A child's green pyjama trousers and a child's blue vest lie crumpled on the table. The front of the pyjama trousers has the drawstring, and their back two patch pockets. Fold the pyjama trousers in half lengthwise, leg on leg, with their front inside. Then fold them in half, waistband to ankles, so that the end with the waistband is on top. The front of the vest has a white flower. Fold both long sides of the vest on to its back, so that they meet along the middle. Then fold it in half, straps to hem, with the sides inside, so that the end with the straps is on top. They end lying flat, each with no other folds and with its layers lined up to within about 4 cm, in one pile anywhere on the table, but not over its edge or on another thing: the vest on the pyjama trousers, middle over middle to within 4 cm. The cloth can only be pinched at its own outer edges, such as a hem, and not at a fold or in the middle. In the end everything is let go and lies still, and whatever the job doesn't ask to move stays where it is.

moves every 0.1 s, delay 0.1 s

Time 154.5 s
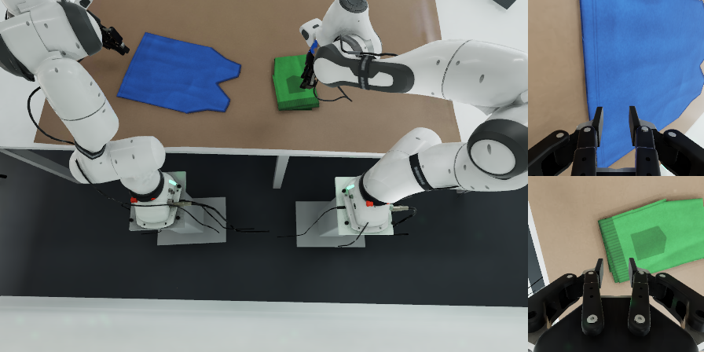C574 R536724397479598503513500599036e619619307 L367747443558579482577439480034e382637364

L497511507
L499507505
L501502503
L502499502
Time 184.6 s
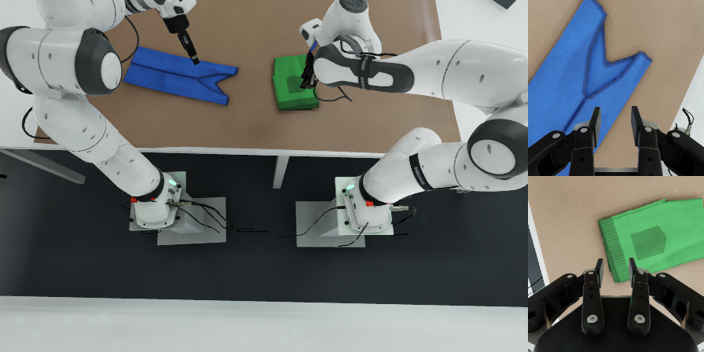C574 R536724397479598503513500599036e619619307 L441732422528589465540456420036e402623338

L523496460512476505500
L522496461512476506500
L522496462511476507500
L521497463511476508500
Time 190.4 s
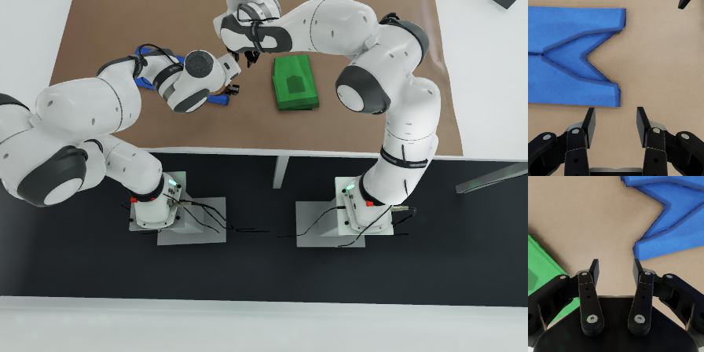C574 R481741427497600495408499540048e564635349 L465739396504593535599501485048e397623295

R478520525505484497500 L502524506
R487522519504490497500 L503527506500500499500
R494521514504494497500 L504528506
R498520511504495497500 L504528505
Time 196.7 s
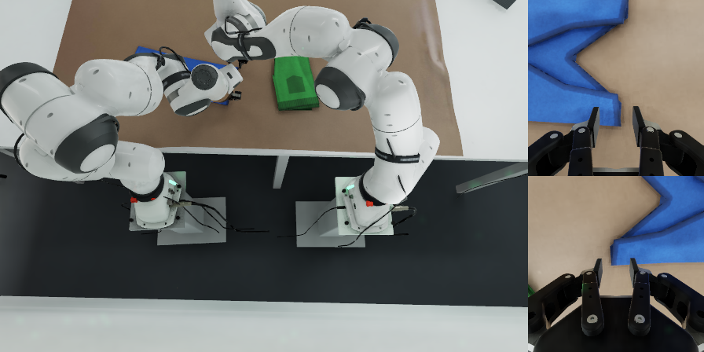C574 R474755435500600500402500522039e555646356 L467754400505593537599500485039e409621309

R500508498 L498506503
R499507500 L499507503
R498507501 L500508503
R497506502501500500461 L501507503499501500461
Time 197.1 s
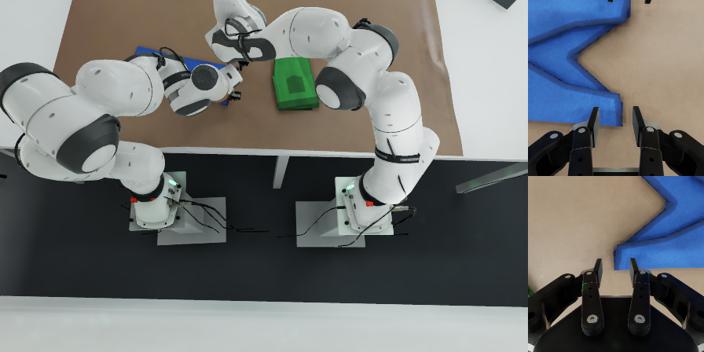C574 R475756433501600499402501522039e555646356 L466755400504593537599501486039e410621309

R497505503501500500461 L501506503499501499461
R496504503501500501461 L502505503499501499461
R496504503501500501476 L502505503499501499476
R496504503501500501492 L502505503499501499490
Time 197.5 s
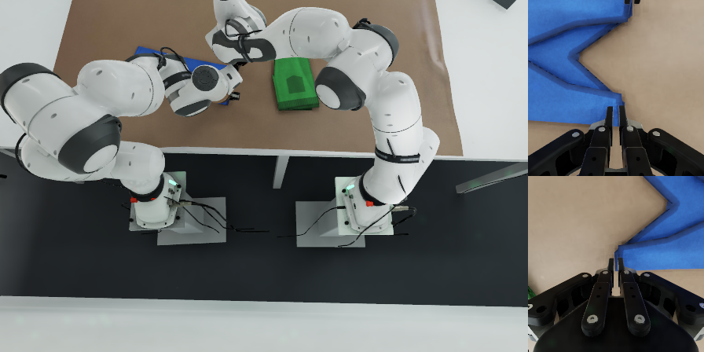C574 R475757433501600499402501522004e555646356 L466755400504593538599502486005e411621309

R496504503 L503505503
R496504503 L503505503
R496503502 L504505501
R497503502 L504505500
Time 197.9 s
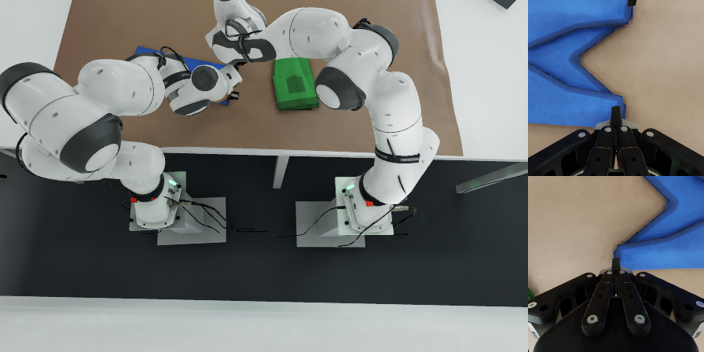C574 R475757433500600500402500522000e555646356 L465755400504592538599502486000e411621309

R497503502 L504503500
R498503502 L503501501
R498502502 L503499502
R498501502 L502498503
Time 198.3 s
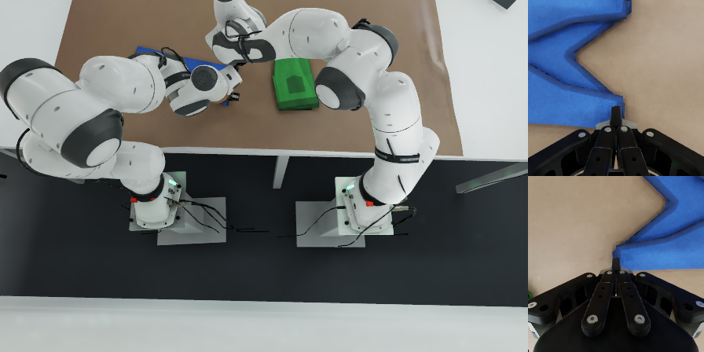C574 R475757433500600500402500522000e555646356 L466757400505593537599500485000e411621311

R498500502 L501498502
R498499502
R498499501
hold
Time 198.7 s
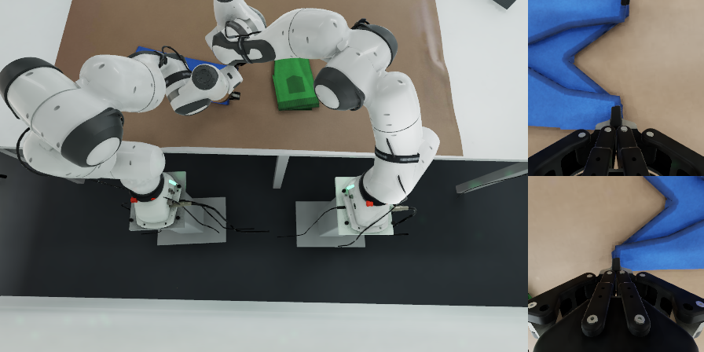C574 R474758434500600500402500522000e555647356 L467756401505593537599500485000e411621311

hold
hold
hold
hold
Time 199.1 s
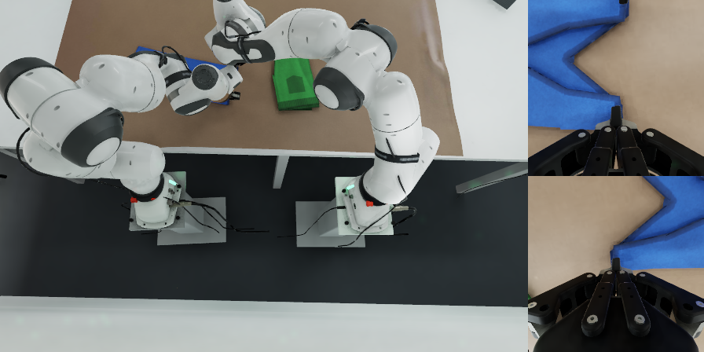C574 R474758434500600500402500522000e555647356 L467756401505593537599500485000e411621311

hold
hold
hold
hold
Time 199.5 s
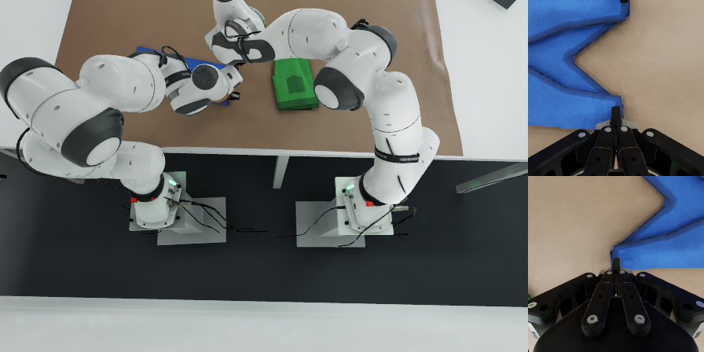C574 R474758434500600500402500522000e555647356 L466757400505593537599500485000e411621311

hold
hold
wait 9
R501499500500500500539 L500499500500500500539
R501498500500500500539 L500498500500500500539
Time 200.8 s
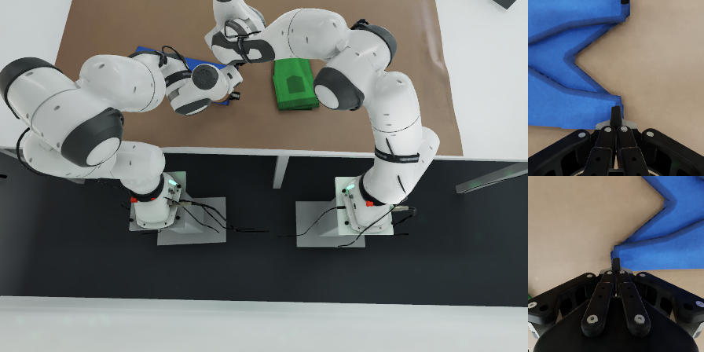C574 R474758434500600500402500522000e555647356 L466756401505593537599501485000e411621311

R501498502500500500538 L500498498500500500539
R501498503500500500526 L499498497500500500527
R501500503500500500514 L499500497500500500515
R502503503 L499502497
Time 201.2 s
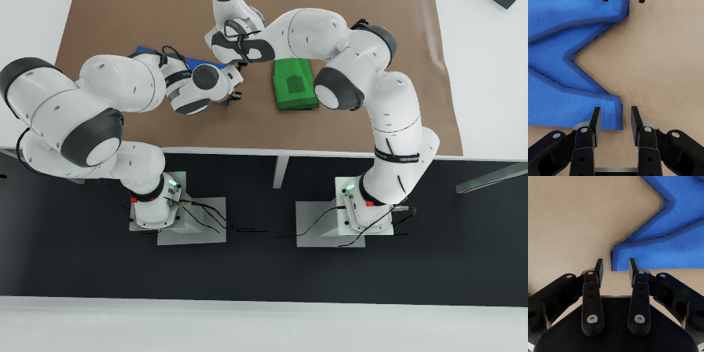C574 R474757434500600500402500522038e555647356 L466756400505593537599501485038e411621311

R502506503 L498504498
R502508503 L498506498
R502509503 L498508498
R501510503 L498509499
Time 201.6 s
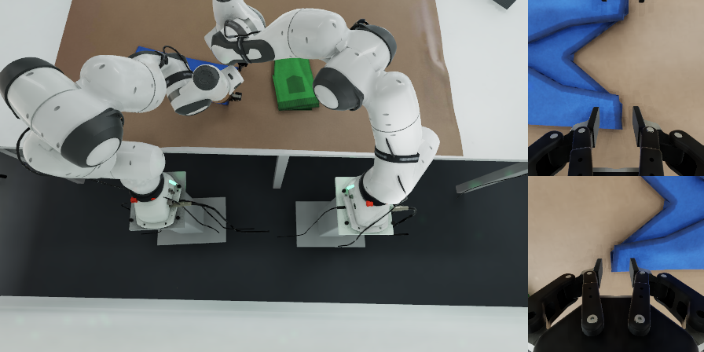C574 R474758434501600500402501522039e554647357 L467757400504593537599501485039e411621311

R501508504 L498508499
R500506504 L500507499
R500503505 L501506499
R499502505 L502505499
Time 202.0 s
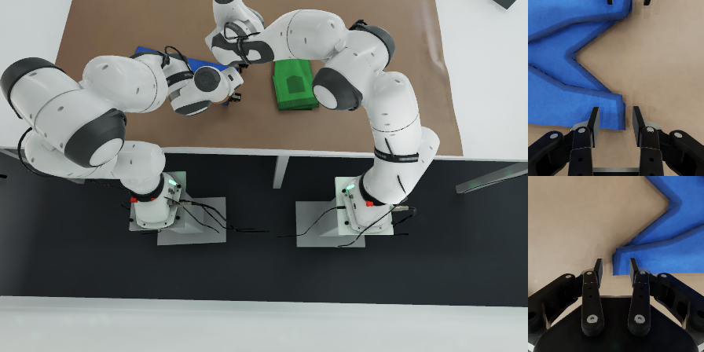C574 R474760433501600499402502522039e554648357 L466758400503593537599503485039e412621311

R499502505 L502505499
R500502504 L502505499
R500502503 L501505499
L500504498
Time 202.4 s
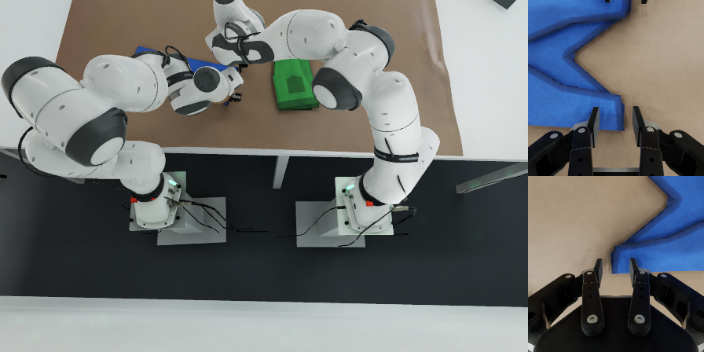C574 R474760434501600500403501522039e554648357 L466758400504593537599502485039e413621312

L499503498
hold
hold
hold
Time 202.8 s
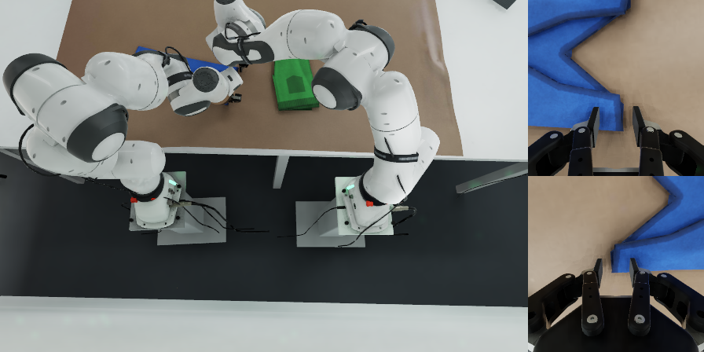C574 R474761435500600500403500523039e554648357 L466759400505593536599500485039e413621314

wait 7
R501496500 L499496500
R501494500 L499494500
R501494500500500500461 L499494500500500500461
R501495499499500500461 L499494500500500500461
R502496498499500500461 L499494500500500500461
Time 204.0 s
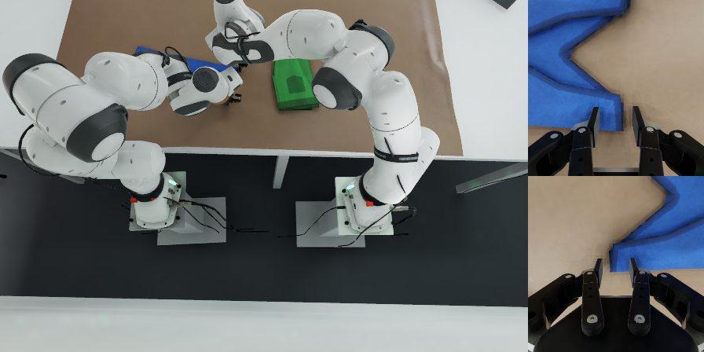C574 R474760435500600500403500522031e554648357 L466759400505593536599500485032e413621314

R502497498499500499477 L499495499500500501475
R502497497499500499487 L498496500500500501488
R502497497499500499487 L498496500500500501488
R503497497499500499487 L498496501501500501488
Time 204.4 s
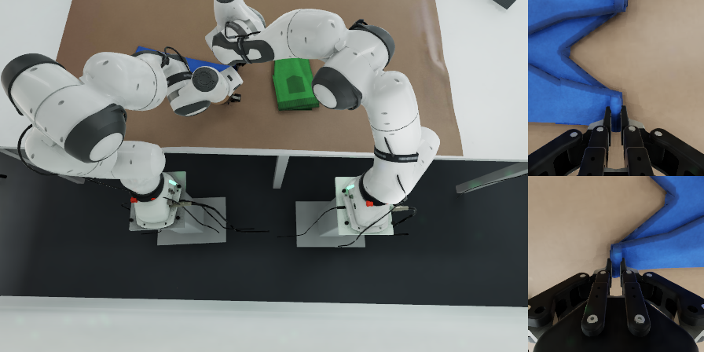C574 R474760435500600500403500522013e554648358 L467759399506593536599499486012e412621313

R503497497 L498496501
R502497498 L498497501
R502498498 L498498501
R502498499
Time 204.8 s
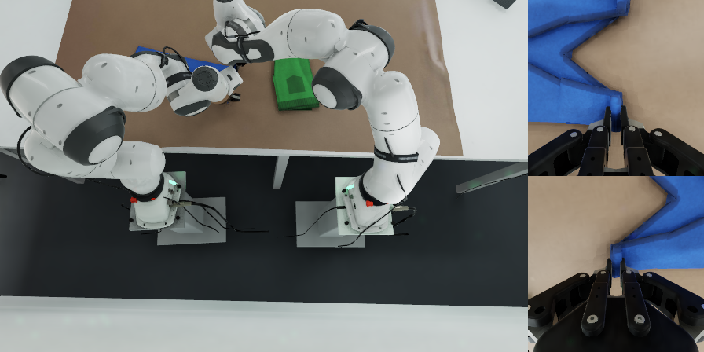C574 R474759435500600500403500522013e554648358 L466758400505593536599500486012e412621312

R501499499
hold
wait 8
R505477504501505504490 L499479505500506503490
R509454508502510507490 L496457510501511507490
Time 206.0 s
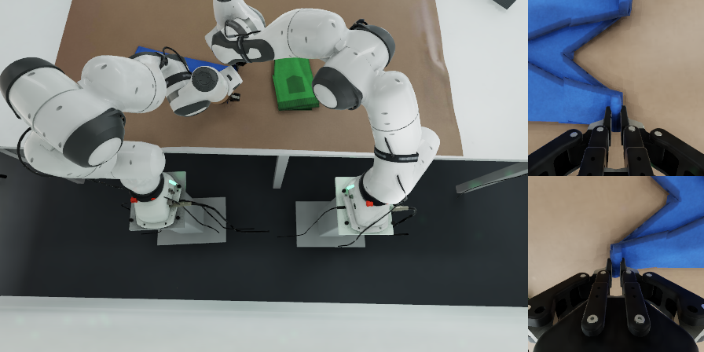C574 R474759435500600499403500523012e555647357 L466757400505593537599501485012e411621311

R515433511503514510490 L497435516502515510490
R519422510504517513490 L500421518505516511490
R523421506504519514490 L504417519506517511490
R526425503504519515490 L506419519506517511490
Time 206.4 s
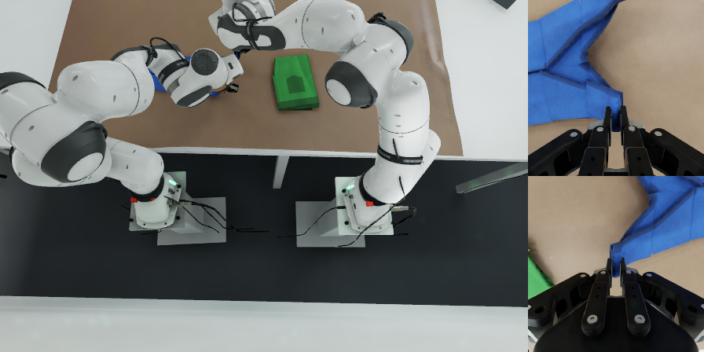C574 R478740440493600504406492533012e562639354 L465742404501593537595511471012e404621303

R529430502505519515490 L510423520506517511490
R531434502505519515490 L513427522505517512490
R533435503506519515490 L516430524505517512490
R534435504506520515490 L516431527506517513490
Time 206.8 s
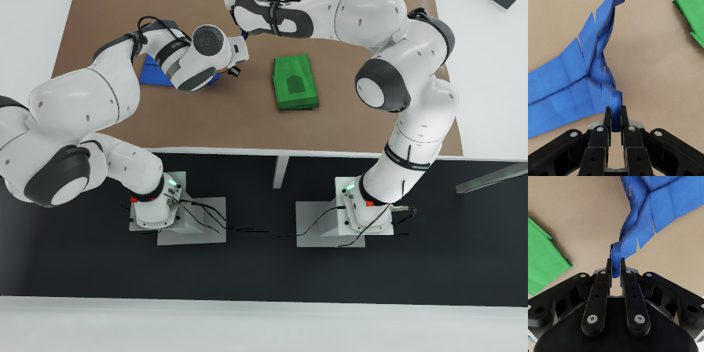C574 R487718442482598512414478547012e575628345 L468718409497590544586524455012e398623294

R535434504507520515490 L516431529507517513490
R535433505508519515490 L515430531508517513490e496495517
R536432506509519514490 L515430531509517512490e497495519
R537432507510519513490 L516431532509517512490
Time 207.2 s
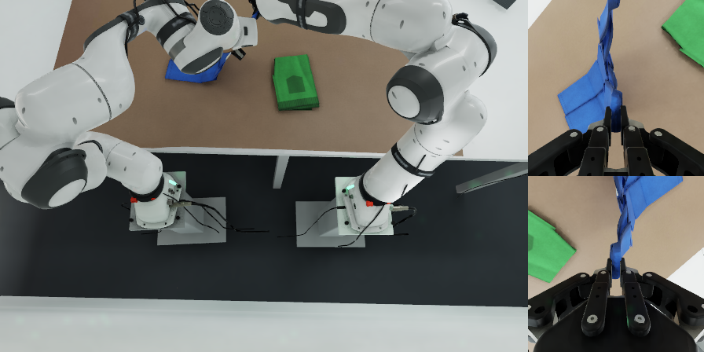C574 R497697444473593524427464558012e588621335 L474697414496586551573538443012e397623293

R537432508510519512490 L517433534509517512490
R537432509511519512490 L517434535509517512490
R537432510511519512490 L518434537509516511490
R537432511512519511490 L520435539510516511490
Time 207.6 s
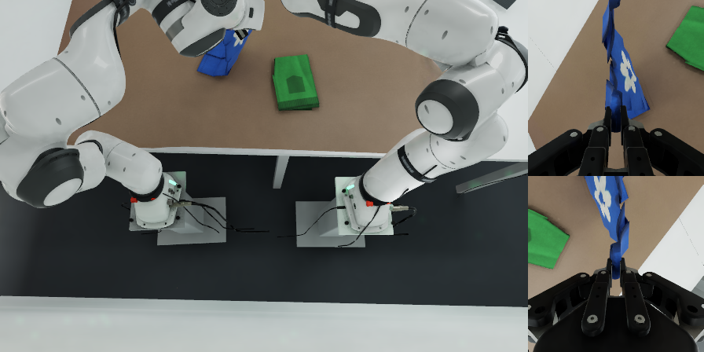C574 R508676446469587538442451565012e598618324 L479675419498579561557551436012e396623294

R538432511512519511490 L521436541510516510490
R538432511513519510490 L523438543510517510490
R541437513513519510490 L527443548510517509490
R544442515513520509490 L532448552511518508490
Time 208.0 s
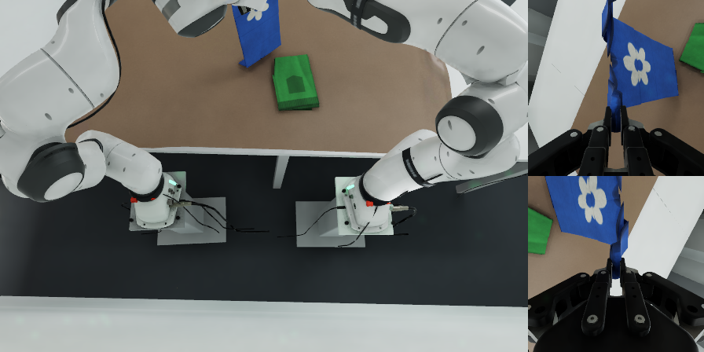C574 R519655449470579554459439567012e606617316 L484654425503571570540563434012e396622297

R544455516511519508490 L536460555510517506490
R542465517509518507490 L537471556508516505490
R527479513506512505490 L528485547505511504490
R524485513505511505490 L527491545504509503490
